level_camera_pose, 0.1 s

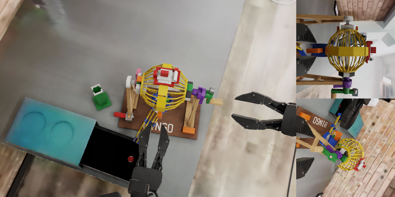R 250 829 266, -90 30 32, 14 -50 86, 43. L 23 879 217, 19 5 98, 98 -1 -18, 28. Camera 1013, 0 94 33, 100 0 0
R562707316410530532514450586043 L506720304519505598598499482028

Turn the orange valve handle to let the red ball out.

R562707316410530532514450586044 L497723306519510598598500481028
